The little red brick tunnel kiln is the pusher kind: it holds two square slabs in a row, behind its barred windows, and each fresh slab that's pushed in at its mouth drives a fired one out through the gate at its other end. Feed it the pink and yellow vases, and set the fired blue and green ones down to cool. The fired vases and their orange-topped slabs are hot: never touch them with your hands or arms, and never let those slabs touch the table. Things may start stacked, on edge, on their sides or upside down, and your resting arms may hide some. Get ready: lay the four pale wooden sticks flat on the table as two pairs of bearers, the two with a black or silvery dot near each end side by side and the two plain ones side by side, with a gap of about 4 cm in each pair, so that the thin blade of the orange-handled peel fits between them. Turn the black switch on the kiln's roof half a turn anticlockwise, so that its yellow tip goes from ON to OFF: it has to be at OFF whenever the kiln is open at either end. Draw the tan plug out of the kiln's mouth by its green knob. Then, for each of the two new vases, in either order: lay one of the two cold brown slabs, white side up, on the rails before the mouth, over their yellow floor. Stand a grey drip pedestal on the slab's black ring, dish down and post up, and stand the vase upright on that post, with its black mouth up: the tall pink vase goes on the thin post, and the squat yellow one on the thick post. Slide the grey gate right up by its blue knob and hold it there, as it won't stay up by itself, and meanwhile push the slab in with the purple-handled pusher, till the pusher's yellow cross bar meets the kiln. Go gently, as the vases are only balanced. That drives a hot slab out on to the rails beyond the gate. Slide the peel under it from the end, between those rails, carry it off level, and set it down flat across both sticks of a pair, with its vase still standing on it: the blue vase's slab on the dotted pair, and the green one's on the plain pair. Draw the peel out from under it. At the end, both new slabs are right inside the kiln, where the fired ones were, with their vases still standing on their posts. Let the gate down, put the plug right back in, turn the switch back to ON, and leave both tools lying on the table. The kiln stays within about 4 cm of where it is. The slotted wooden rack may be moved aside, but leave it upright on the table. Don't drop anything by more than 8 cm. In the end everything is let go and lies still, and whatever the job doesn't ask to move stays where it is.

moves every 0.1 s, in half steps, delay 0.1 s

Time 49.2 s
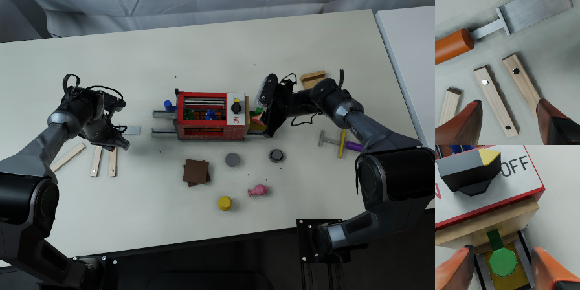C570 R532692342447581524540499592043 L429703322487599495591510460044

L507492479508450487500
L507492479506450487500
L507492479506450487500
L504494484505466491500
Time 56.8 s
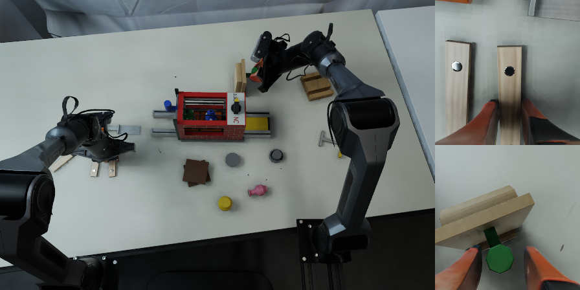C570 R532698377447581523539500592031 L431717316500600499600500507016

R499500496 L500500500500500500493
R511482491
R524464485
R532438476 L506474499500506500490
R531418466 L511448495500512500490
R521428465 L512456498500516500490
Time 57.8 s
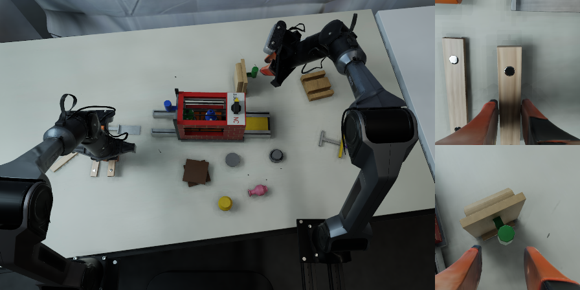C570 R538684374447581524539498592031 L433712315501600497600499499017

R503482480 L508500503502510500490
R503480480 L508502501502508500490
R503478482 L508504501502508500490
R502484484 L506502501502506500490
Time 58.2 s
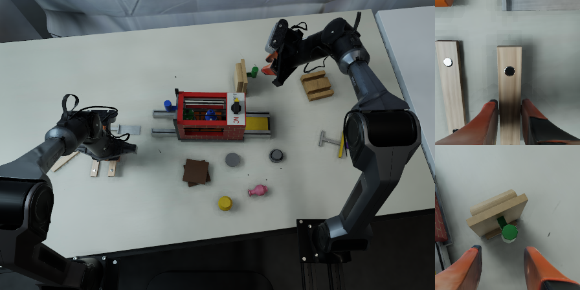C570 R539681372447581524539498592031 L434712316501600498600499495016

R500490486 L504502499
R499494490 L502502498
R499494490 L502502498
R499494490 L502502498
R499494490 L502502498
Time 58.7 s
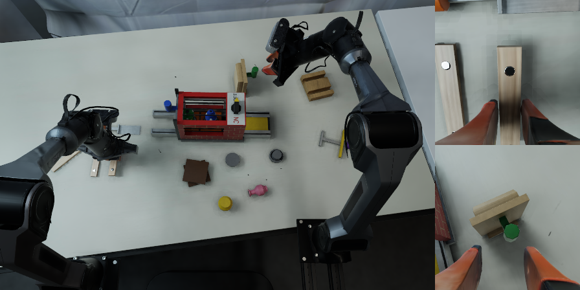C570 R539680372447581524539499592031 L434713316501600498600499494017

R499496490
R499500492
R501502496
hold
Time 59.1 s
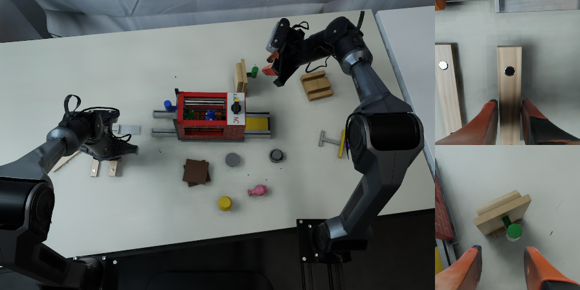C570 R539680371447581523539499592031 L434713316501600498600499493017

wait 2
L500508500
L500514500
L500518500
L500516500
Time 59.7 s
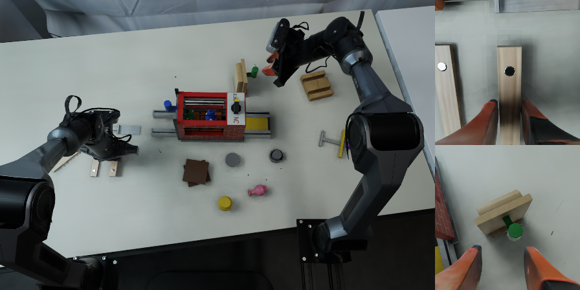C570 R539680371447581523539499592031 L434714316500600499600499493017

L500516500
L500516500
L500512500
L500508500
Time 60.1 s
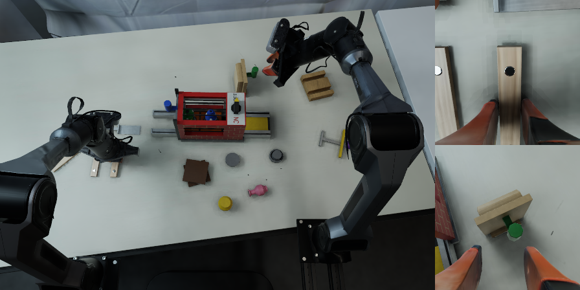C570 R539680371447581523539499592031 L434716316500600499600500493017

hold
hold
hold
L500502498500500500516
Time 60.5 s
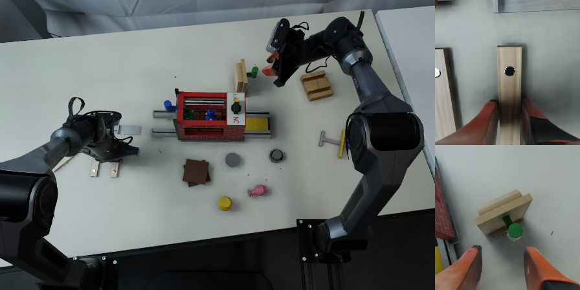C570 R539680371447581523539499592031 L434717316500600499600500493017

L500500498500500500516
L500500500500500500511
hold
hold
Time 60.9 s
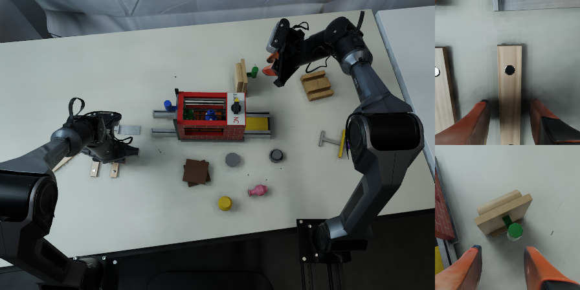C570 R539680371447581523539499592031 L434717316500600499600500493031

hold
L500472500
L500446498
L506438497501514504500
L514438498505526509500
L520456499507538511500
L520468499508544513500
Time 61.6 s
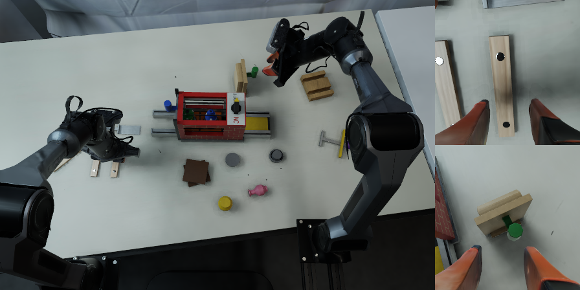C570 R539680371447581523539499592031 L436710314499600499599501485031

L520476499508548513500
L521480497508548513500
L521484493506548513500
L521486491506546513500
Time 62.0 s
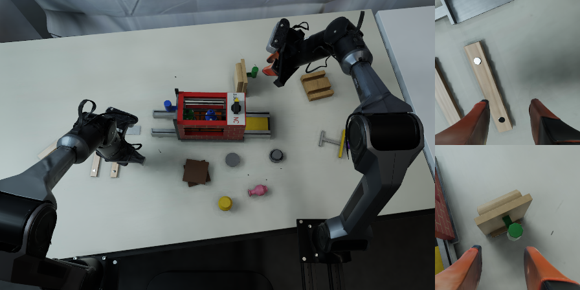C570 R539680371447581523539499592031 L440707313493600503591508460031

L521486493508546513500
L521484495508548513500
L521484495508548513500
L521484495508548513500
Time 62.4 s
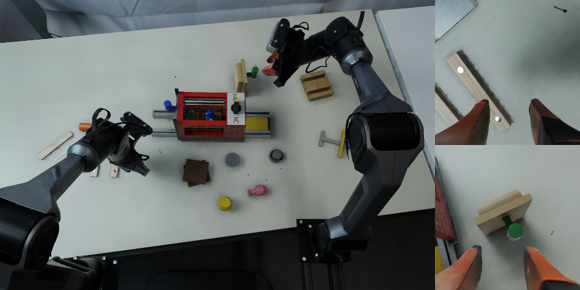C570 R539680371447581523539499592031 L444706311488599508577515438031

L523486495508548513500
L523486497508548513500
L523486497508548513500
L523486497508548513500
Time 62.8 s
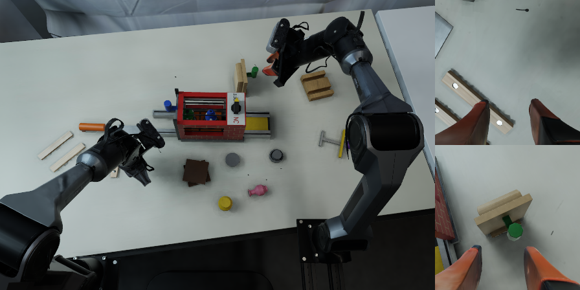C570 R539680371447581523539499592031 L448705310484598514556521420031

L523486495508546513500
L523486495508546513500
L525486495508546513500
L525488495508548515500
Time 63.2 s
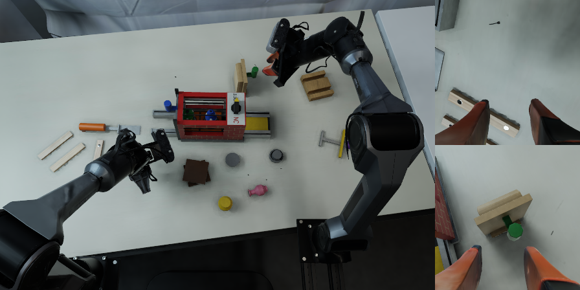C570 R539680371447581523539499592031 L453703308482596521532526409031

L525488495508548515500
L525488495508548515500
L525486497508546513500
L527486498508546513500
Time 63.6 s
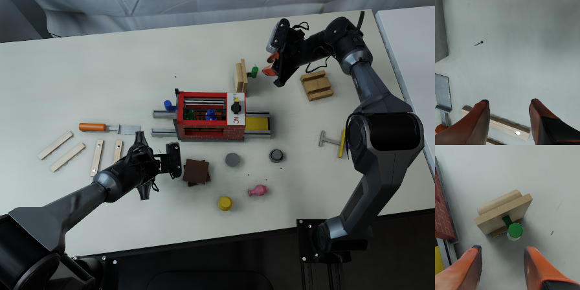C570 R539680371447581523539499592031 L457703307481594529505530405031

L527488496508546513500
L527488496508548513500
L525488495508548515500
L527488496508548515500
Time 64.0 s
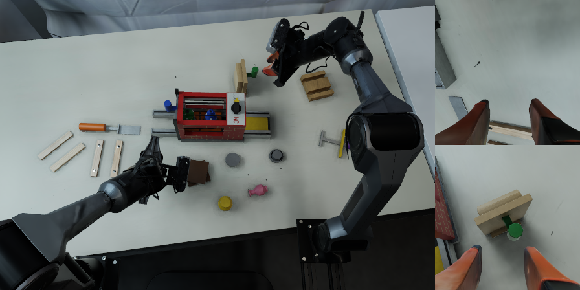C570 R539680371447581523539499592031 L461702305483592536477531408031

L527488496508546515500
L529490494508546515500
L529490494508546515500
L529490494508546515500
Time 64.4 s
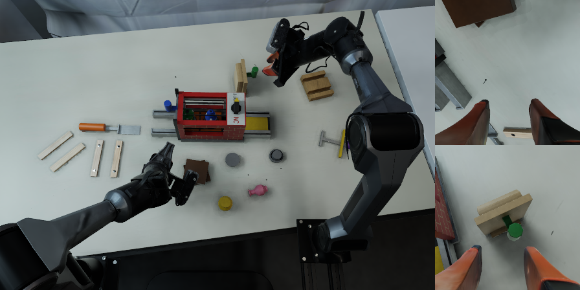C570 R539680371447581523539499592031 L466702304485589542451530418031

L527490496508546515500
L527490496510546516500
L529490494510546516500
L529490494510546516500
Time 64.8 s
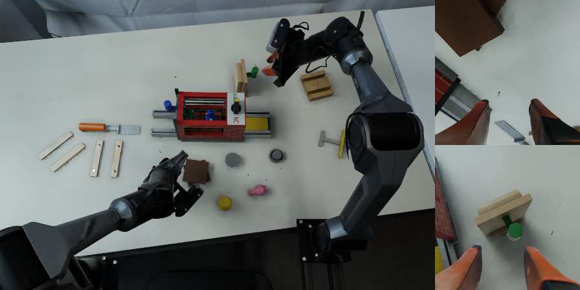C570 R539680371447581523539499592031 L470701303489587548430527434031

L531490494508546515500
L529492494508546517500
L531492492510546518500
L531494492510546518500
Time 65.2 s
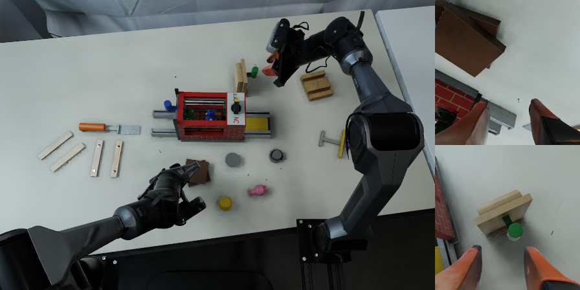C570 R539680371447581523539499592031 L475701301494585553413522455031

L531496492510546518500
L529496492509546519500
L529498492509546519500
L529500492511546522500
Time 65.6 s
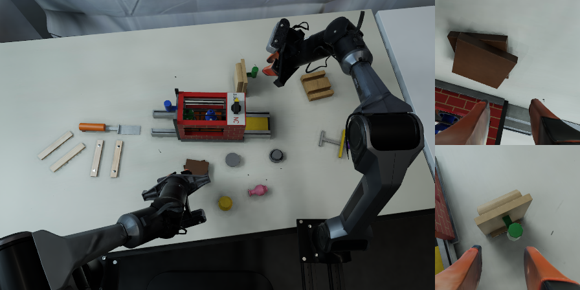C570 R539680371447581523539499592031 L481700299501582557403516480031

L529504492511546522500
L527504494509542519500
L519504497508530515500
L514506502505520511500
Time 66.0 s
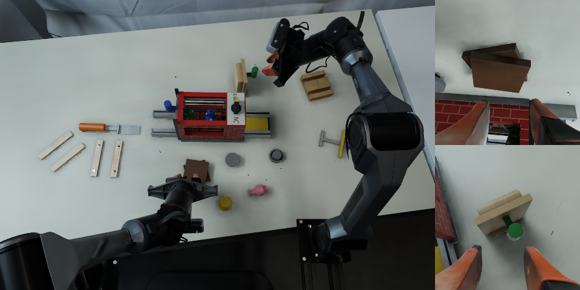C570 R539680371447581523539499592031 L486700298507580560400506504031

L509510505505514509500
L509512509503512506500
L509512511505512507500
L509512511505512505500
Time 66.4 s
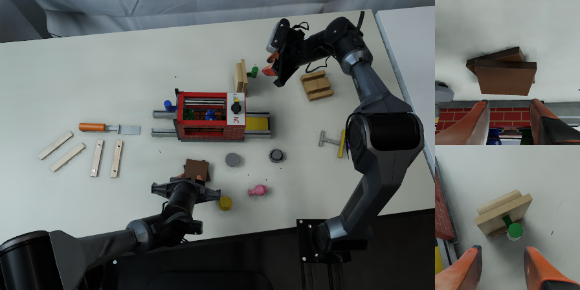C570 R539680371447581523539499592031 L488702298509579560401502513031

L507508511503508505500
L503504508
L499502506
L499498506
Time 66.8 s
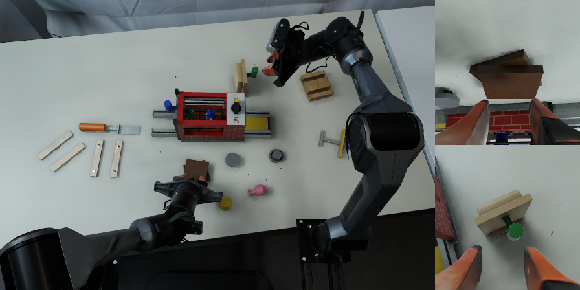C570 R539680371447581523539499592031 L489704299510579560402500518031

L499498508
L499498506
L499498506
L499498504
hold
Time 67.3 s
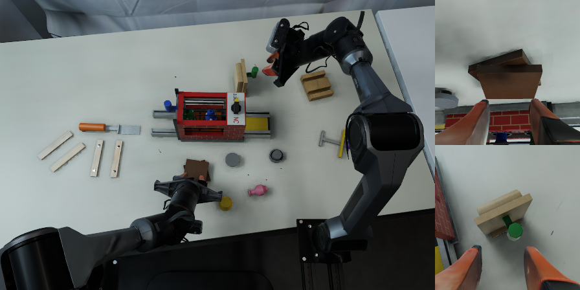C570 R539680371447581523539499592031 L489704299510579561402499518031

hold
hold
L502498500500500500540
L502498500500500498540
